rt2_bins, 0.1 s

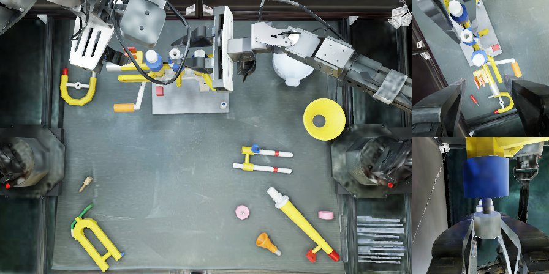R 211 42 286, 3 92 -38, -100 2 -2, 20. L 204 114 352, -4 -30 -95, -95 32 -6, 48. Camera 1 -5 857, 8 -2 -100, 0 -100 2

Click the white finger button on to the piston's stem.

0 128 129 128 129 127 131 255 128 128 128 128 128 128 56
